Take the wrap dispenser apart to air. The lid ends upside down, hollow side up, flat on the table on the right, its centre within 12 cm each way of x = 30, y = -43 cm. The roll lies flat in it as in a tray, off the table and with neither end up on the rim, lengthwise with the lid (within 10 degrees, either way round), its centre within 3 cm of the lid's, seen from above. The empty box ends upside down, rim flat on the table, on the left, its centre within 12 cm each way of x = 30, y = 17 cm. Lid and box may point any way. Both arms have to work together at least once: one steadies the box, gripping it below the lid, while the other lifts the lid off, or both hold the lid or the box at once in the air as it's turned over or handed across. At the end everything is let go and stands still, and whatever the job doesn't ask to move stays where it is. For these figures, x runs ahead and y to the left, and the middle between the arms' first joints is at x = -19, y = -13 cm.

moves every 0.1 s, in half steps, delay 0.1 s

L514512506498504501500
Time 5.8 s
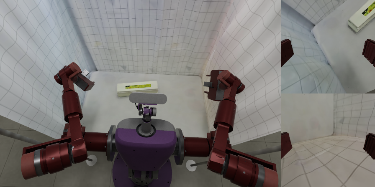C563 R603713376498583556509445583092e560626257 L418713386506583555578531445092e449624266

L526516515498508499500
L554540527494518495500e448468541
L576560537491526497500e433458569
L594574542488532495500
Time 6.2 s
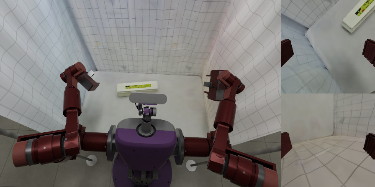C563 R603713376498583556509445583092e560626257 L427721390512586550571528435092e444621273

L599582545486534496500
L601584544486534494500
L603586544486536494500
L601586542486536496500
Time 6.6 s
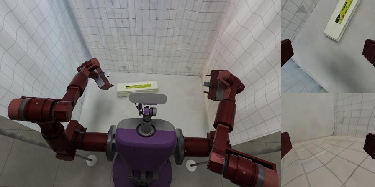C563 R603713375498583556509445583092e560626257 L449738398527590535550518416092e435617298

L598588541484534496500
L594584540484534496500
L594586540484536496500
L584588535486530496500
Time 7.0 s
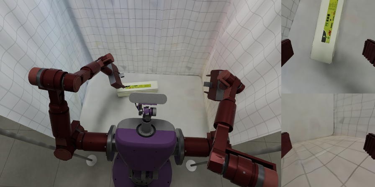C563 R603713375498583556509445583092e560626257 L471756406537591516525507403092e435624328

L574590530489526497500
L551578524494516500500
L536574514496508499500
L517552509
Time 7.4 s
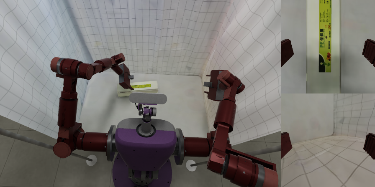C563 R603713375498583556509445583092e560626257 L486774410540591503508500400092e440637348

L509534508
L500514508
L499502509
L496498507
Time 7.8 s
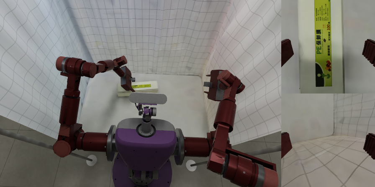C563 R603713375498583556509445583092e560626257 L488780410541591501507498400092e441641353

L496498507
L497498509
L496498507
L497500505
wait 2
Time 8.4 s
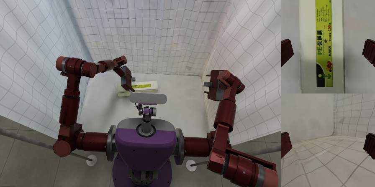C563 R603713375498583556509445583092e560626257 L488780411541591502507499400092e441642353

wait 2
L499502502
L500504506
L499514511
L499522511500498500500
L500530506
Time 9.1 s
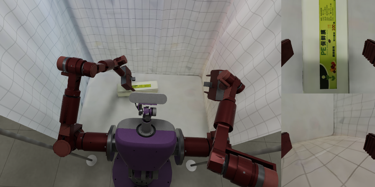C563 R603713375498583556509445583092e560626257 L488782413541591502508499400092e441643354

L499532502
L500526500
L500518500
L500508500
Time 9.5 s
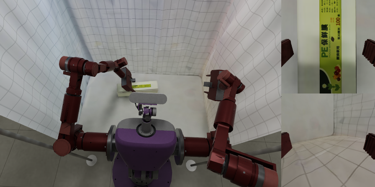C563 R603713375498583556509445583092e560626257 L488787413541591502508499400092e441646357

hold
hold
hold
L500500500500500500460
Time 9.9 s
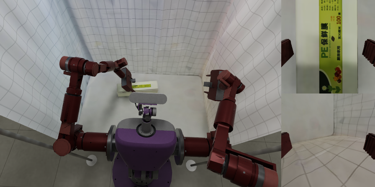C563 R603713375498583556509445583092e560626257 L488788413541591502508499400092e441647358

L500500500500500500460
L500500500500500500460
L498500501500500500460
L500500500500500500460
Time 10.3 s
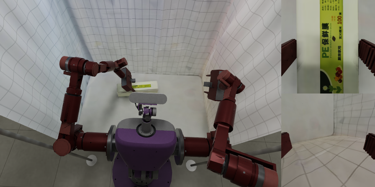C563 R603713375498583556509445583092e560626257 L488788413541591502508499400077e441647358

L500488500
L500478500
Re528490487 L503460495496498499490
Re533488486 L506448486492498500490
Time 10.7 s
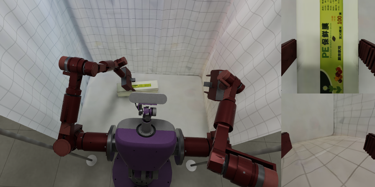C563 R603713375499583556509445583092e561625257 L488785413541591502508498400077e441645356

L518456463477496499490
L528466441464492498490
L537476422451492498490
L545482407441490497490
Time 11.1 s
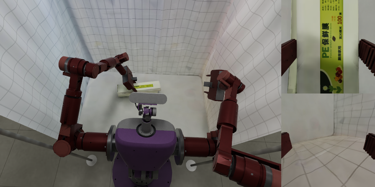C563 R603713375498583556509445583092e564624256 L492776403542589484513477404077e443644354

R494498500501500502460e522494489 L549476406436490497490
R487498500501498502460e521494487 L552466411436490497490
R477496501501496504460 L552456417436490497490
R469494501502496508467 L554448425438488496490
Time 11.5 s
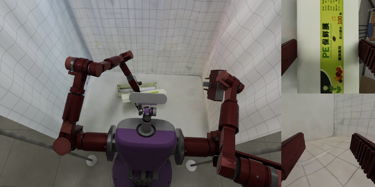C563 R601712375497583556508445583049e566624254 L502769384546572449520435426077e444652361

R458490500505494509484 L555440433438488496490
R450488501505494511495 L555434441436490497490
R437484500506492513500 L557426455436490497490
R431484500507490515500 L557422466436488497490e477556541
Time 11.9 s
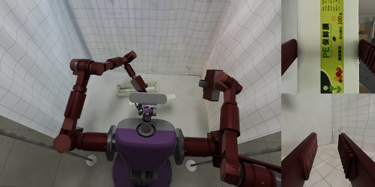C563 R591710376489581558509443581025e568624250 L515755370553541426523409467077e443662369

R429482499507490515500e535498470 L558418478436488495490e474558539
R430480496505492515500 L555420489438488494490
R428478497507490515500 L555418502438488494490
R430478496507490515500 L554418511438490496490
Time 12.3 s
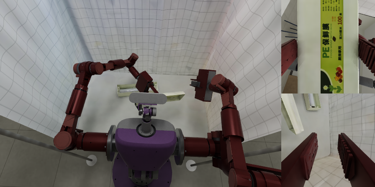C563 R576707375476576560510440580025e573624245 L527737366561501421522404515077e439674376

R438480496504492513500 L554422525436490497490
R444482496504494513500e531498484 L553426536436488495490
R455484497505494509500e531498486 L546438540442488495490
R463486497504494507500 L540448542449490497490
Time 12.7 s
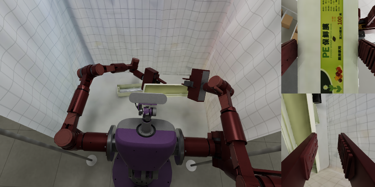C563 R563703375465571561511439578025e578624242 L539721372567465434516421559077e438685380

R476490497502496506500 L527468534464494498490
R483492499 L518480524477496499490
R491496499 L509490510489498499490
L501498504
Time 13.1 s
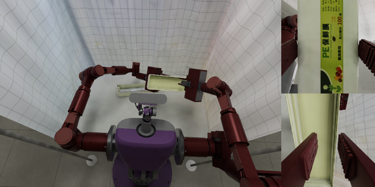C563 R559701374462569561511438578025e580624241 L544714378569450448513437577077e437690382

hold
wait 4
R498504513
R495508525
R490518536501502502500
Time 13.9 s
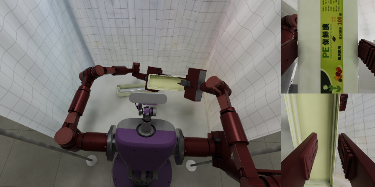C563 R558702376462569561512438578025e580623243 L544714379569450448512437577077e437691382

R489524545
R489526539
R488526529
R491518517
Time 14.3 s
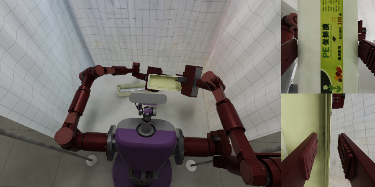C563 R556706384462569562513438577025e581619252 L544714379569450448512437577077e437691382

R495512510
R497506505498500501475
R500502500498500501475
hold
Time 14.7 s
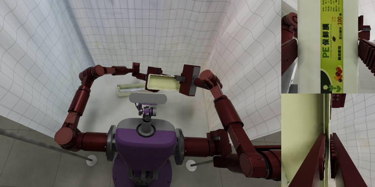C563 R555708386462569562513438577005e581618257 L544714378569450448512437577077e437691382

hold
hold
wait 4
L500500500500500500517
L500500500500500500517
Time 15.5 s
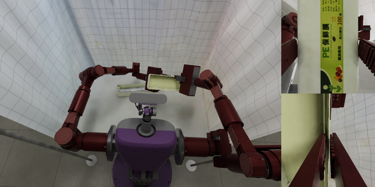C563 R555708386462569561513438578004e581618257 L544714378569450448513437577079e437691382

L500500500500500500510
L499500498
L500500500
hold
L492508507
L481516514
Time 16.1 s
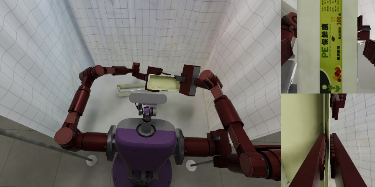C563 R555709386461569561513438578004e581618257 L544714379569449448512437577094e436691382

L466530525502500501500
L453540531504500501500
R502508493499496496496 L460526512519502500500
R505518484496494493496 L470512492532504503500e514464490
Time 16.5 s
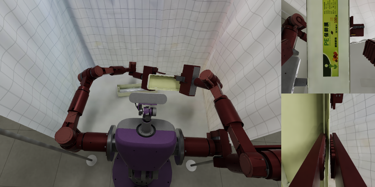C563 R555709386462569561512438578004e581618257 L536720383569452446513434574094e434693383

R515536468491490484496 L490488474547508504500e530426476
R524550455487484477496 L504474457561512507500
R531564443483478472496 L508472464564512505500
R536574434480474469496 L508474477566510505500
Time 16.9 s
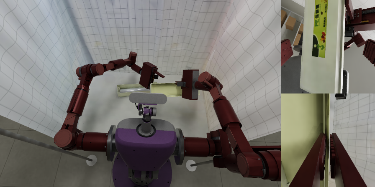C563 R559717378465578552496444583004e579618258 L534718377566477428518412545094e439679378

R532582448480470469496 L506480492566510505500
R525584467483466472496 L504480505567512507500
R513592494486460475496 L503480522567512507500
R502598514487456479496 L502478535566512505500
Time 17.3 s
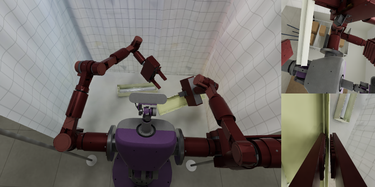C563 R565735368474591533464459584005e577617268 L535714377560518422524403496094e446663368

R496604528486454481496e488502652 L501476552566512505500e524464463
R494608535486454483496e475520658 L501472565567510507500e524474468
R497608539488454483496 L482470556566512505500
R499606538488454483496 L459472538564518503500
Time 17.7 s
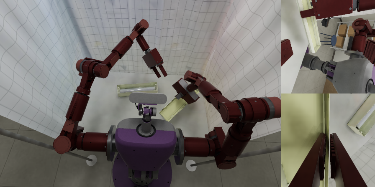C563 R564756375479596517432473568005e575619298 L535709388552556436524418448093e451653358

R502606541488452483496 L424476504562522504495
R504604541486452483496e451572622 L398482475560526505495
R505598543488454483496e439582602 L385480460558528505500
R507600542488456483496 L378472456560528505500
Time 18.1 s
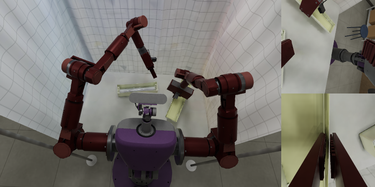C563 R565777385488599503409488540005e569631325 L518705388541582460512452413090e448634337

R509588535491464486496 L379460460560528505500
R506576527493472490496e461572556 L387452466559528503500e480450320
R503562518494482494496e461560537 L394444468557530503500e489472319
R502552508497490497496 L397430471560528505500
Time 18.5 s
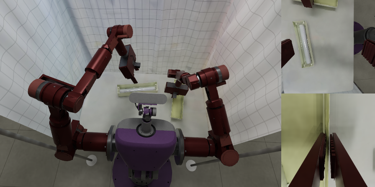C563 R566795392498600496401499517005e561646341 L493698380533594491490494401090e440618301

R501540502 L407418468560528505500
R500530500 L413410468559530503500
R500520500e485516505 L424404469555528502500e478532352
R500512500e484514501 L434404468549524502500e496542370
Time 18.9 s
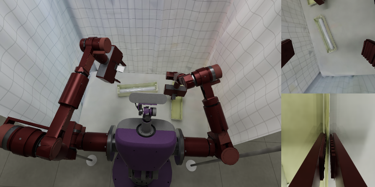C563 R567802392499600494401500514005e559652345 L473681374533591525467536412090e431618267

R500506500500500500520 L454430474536516502500
R502504499500500500520 L473454481523510501500
R500502500500500500508 L489478491511504501500e511514476
L497494497e521508494
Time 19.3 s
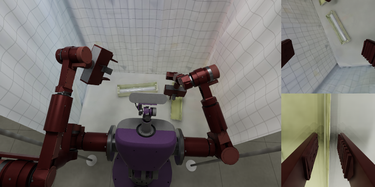C563 R567803392499600494401500514024e557653345 L465668369535584542458554427090e429623250

hold
hold
hold
R500486500
R500472500
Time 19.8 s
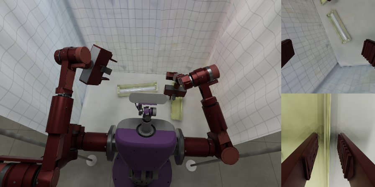C563 R567803392499600494401500514024e557653345 L464667369535583543458555428090e432624249

R495448504500504500500
R491428505500506500500
R468430512497518503518
R447436518494532506518
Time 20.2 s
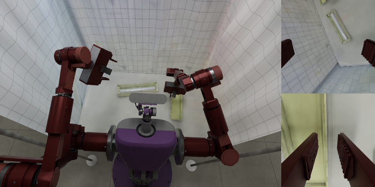C563 R565792393498600493402499519030e556648340 L464667369535583543458555428090e432624249

R421454528492546509505
R400470537489558512500
R392482537488562514500e508516525
R392484535488562514500e516514526
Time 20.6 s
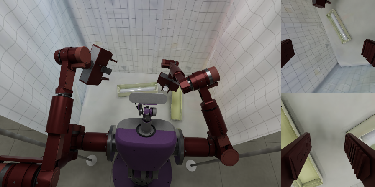C563 R546783400487599489416495555041e554649339 L464667369535583543458555428090e432624249

R387482535488562514500
R392484537488562514500
R392486537488562514500e506516519
R392486537488562514500e508512519
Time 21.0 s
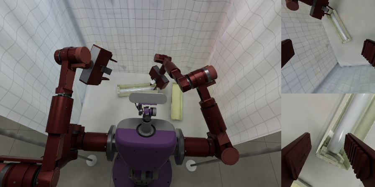C563 R523779408472595490453495588041e554653343 L464667369535583543458555428090e432624249

R406500527489550512500
R424518523492540509500
R445538513495524506500e503526524
R465552502499510502500
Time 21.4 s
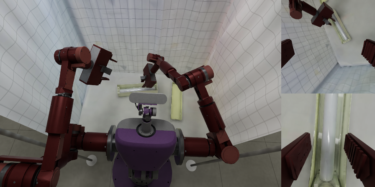C563 R505780414462592495487500599041e554657346 L464667369535583543458555428090e432624249

R479542500
R489530497
R496516499
R500504500
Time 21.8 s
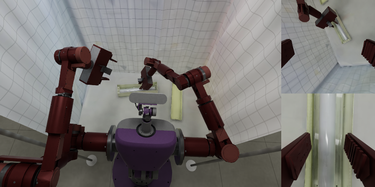C563 R501788414461592496490500600041e554662350 L464667369535583543458555428090e432624249

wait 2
R500504500
R501506504
R502520506500502500500
R501532504500504500500
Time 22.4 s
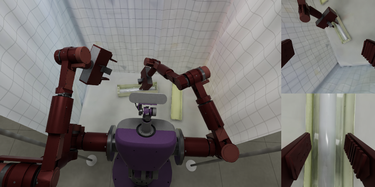C563 R501790414461592496491500600041e554663351 L464667369535583543458555428090e432624249

R501542502
R500550500e511530524
R501550498e511532524
R499546498
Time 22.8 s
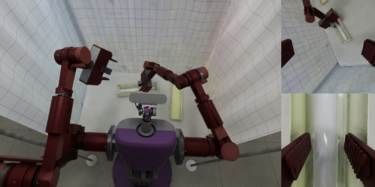C563 R500799414461592497492500600041e554668354 L464667369535583543458555428090e432624249

R500534500
R500522500
R500510500
hold
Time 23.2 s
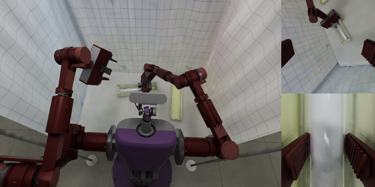C563 R500805415461592497492500600041e555672356 L464667369535583543458555428090e432624249

hold
hold
hold
R500500500500500500460
R500500500500500500460
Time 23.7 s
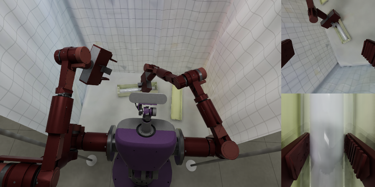C563 R500805415461592497492500600040e555672357 L464667369535583543458555428090e432624249

R500500500498500501462
R500500500498500501462
R502502499500500500462
R500488500
